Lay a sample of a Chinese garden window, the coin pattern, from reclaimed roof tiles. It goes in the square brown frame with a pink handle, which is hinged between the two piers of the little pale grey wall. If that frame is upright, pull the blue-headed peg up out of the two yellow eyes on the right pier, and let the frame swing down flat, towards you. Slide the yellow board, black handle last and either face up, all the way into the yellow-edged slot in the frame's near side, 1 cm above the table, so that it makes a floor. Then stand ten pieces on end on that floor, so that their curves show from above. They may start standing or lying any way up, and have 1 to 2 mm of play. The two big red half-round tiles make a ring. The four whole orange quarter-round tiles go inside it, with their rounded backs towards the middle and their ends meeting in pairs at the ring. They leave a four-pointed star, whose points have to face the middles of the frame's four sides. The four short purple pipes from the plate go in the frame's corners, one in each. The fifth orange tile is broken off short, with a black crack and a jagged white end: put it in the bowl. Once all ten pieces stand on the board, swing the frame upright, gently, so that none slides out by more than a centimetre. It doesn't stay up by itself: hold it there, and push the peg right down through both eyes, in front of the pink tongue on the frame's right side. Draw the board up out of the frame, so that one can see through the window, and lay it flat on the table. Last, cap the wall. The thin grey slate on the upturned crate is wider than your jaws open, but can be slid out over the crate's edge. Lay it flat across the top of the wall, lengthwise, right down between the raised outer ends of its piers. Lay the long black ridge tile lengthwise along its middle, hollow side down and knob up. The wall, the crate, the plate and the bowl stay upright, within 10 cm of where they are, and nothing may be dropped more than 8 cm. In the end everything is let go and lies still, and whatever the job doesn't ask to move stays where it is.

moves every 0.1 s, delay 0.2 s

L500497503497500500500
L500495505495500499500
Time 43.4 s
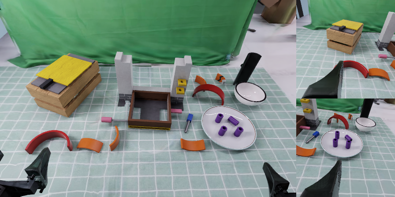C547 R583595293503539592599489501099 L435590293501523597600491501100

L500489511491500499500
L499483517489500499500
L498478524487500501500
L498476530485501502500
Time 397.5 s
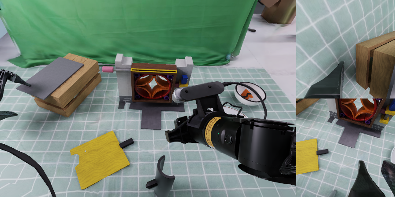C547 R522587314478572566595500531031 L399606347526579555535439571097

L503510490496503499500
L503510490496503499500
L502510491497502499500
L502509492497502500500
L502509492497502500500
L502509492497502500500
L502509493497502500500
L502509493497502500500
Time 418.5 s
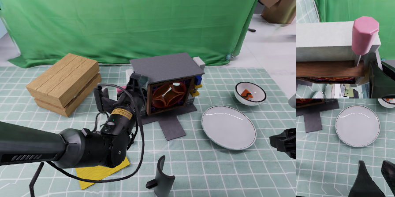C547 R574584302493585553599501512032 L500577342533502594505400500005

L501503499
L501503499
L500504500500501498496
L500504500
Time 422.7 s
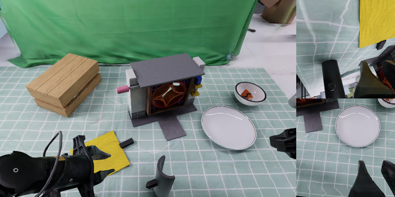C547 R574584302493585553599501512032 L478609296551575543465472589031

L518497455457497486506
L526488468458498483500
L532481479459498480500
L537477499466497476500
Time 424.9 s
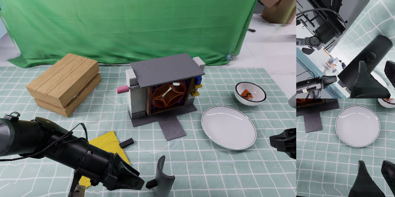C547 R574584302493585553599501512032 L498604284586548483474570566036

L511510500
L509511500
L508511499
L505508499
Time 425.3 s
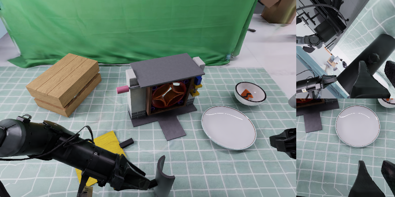C547 R574584302493585553599501512032 L501606284587546483475571565036

L505507499
L505508498
L506508498
L505508499
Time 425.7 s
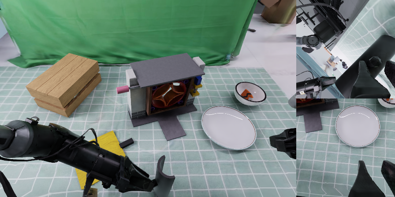C547 R574584302493585553599501512032 L504607284587546483475571565036

L503506499
L501505500
L500504500
L500504500
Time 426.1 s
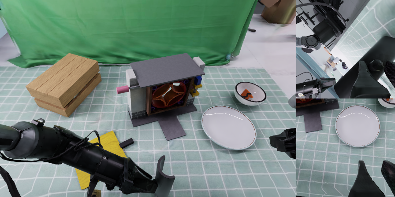C547 R574584302493585553599501512032 L505608283587546484475571565036

L500504500501500502465
L500504500501500502465
L499503500501500501479
L499503500500500501485
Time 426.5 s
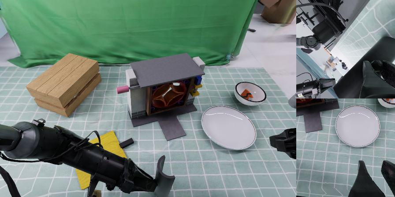C547 R574584302493585553599501512032 L505609283587546484474571565022

L499503500500500501485
L499502500500500501485
L499502500
L499502500
L499502500
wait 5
L500489500
L500476500
L503467503508506499490
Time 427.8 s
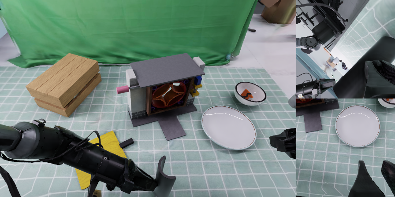C547 R574584302493585553599501512032 L505609283587547484474571566016

L508458505516513496490
L511458506522518495490
L511459506525521495490
L509460504526522496490
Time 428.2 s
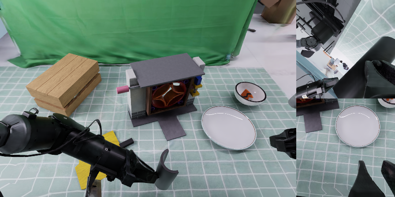C547 R574584302493585553599501512032 L506602287585551485476562575016

L508459503527522496490
L506458503528522497490
L505458503529522498490
L503458504529521499490
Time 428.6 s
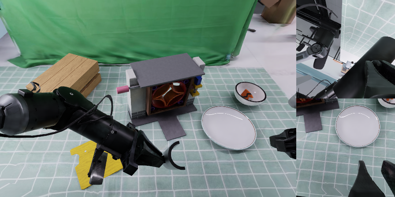C547 R574584302493585553599501512032 L509592292582556484493537592016

L502458504529520500490
L500456505530519501490
L498455505531518501490
L497453506531517502490
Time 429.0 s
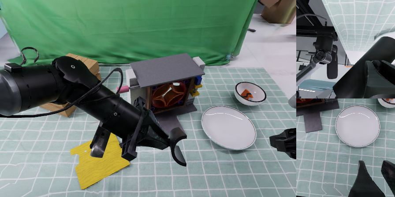C547 R574584302493585553599501512032 L511582297578561487509510599016

L495452506531516503490
L494453508532515504490
L493454509532515505490
L493459513532514506490
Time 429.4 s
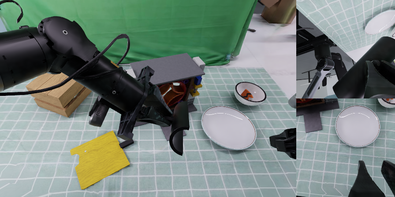C547 R574584302493585553599501512032 L511567303574567498527473592016

L492462515532514507490
L493468519532514509490
L494473522531514511490
L496481526530514513490
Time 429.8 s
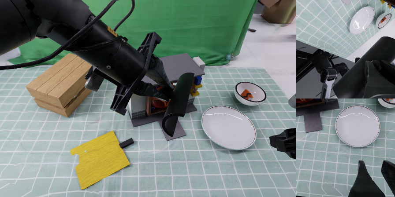C547 R574584302493585553599501512032 L510555309570570513542446573016

L497487529529514515490
L499493532528515516490
L500496534528515517490
L501500535527515519490
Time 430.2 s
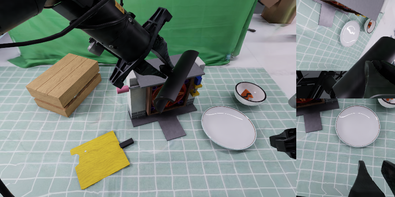C547 R574584302493585553599501512032 L510551319563573526559433545016

L502502537526516519490
L503503538526516520490
L504503539526516520490
L504503538525516520490
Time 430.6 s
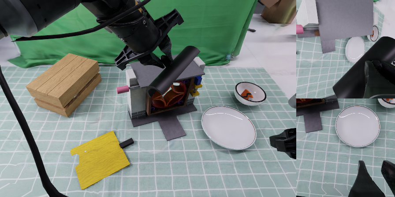C547 R574584302493585553599501512032 L511554330553577535576438520016

L504502538525516521490
L504501536524517521490
L504500535524517522490
L503499533522516521490
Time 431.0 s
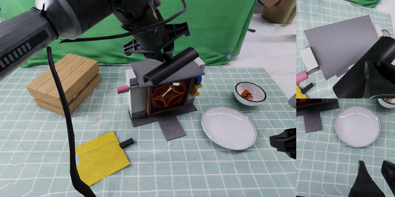C547 R574584302493585553599501512032 L514560344541579546591460488016

L503499531521515520490
L502501525517512517490
L502502519514509513490
L500501511510505507490
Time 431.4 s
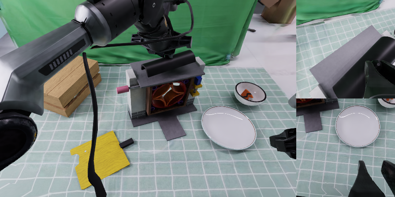C547 R574584302493585553599501512032 L515566355532577555593487465016

L499501505507503503490
L498497501505502501490
L497492499503501500490
L497492498
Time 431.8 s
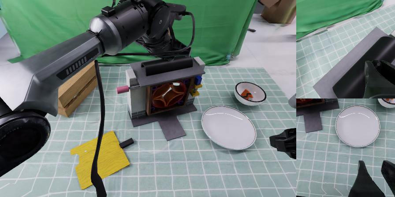C547 R574584302493585553599501512032 L516570359529576559591498458016

L497492498
L497492498
L496492498
L497492498
L497493498
L497494499
L498495499
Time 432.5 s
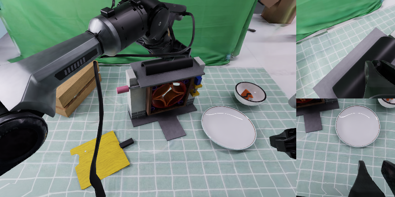C547 R574584302493585553599501512032 L516570359529575560590499457016

L498498500
hold
hold
hold
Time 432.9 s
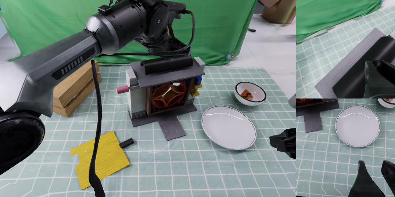C547 R574584302493585553599501512032 L516569359529575560590499457016

L500500498
L500502496
L501504495
L503505496501500500490
L505504498
L505503500
